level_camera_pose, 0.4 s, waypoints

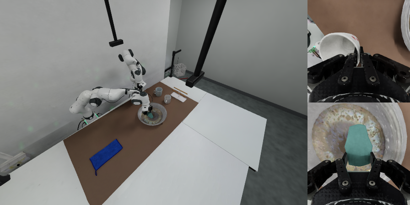R -65 1009 776, 12 99 7, -75 13 -65, 54. L -181 946 1098, 0 99 15, 22 15 -96, 8. Camera 1127, 0 72 69, 100 0 0
R484752444512599507425513435054 L455736525500599515522515404008

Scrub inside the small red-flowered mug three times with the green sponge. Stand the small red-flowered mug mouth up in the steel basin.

R481738438510589544409526467014 L475737491496598519521519404000
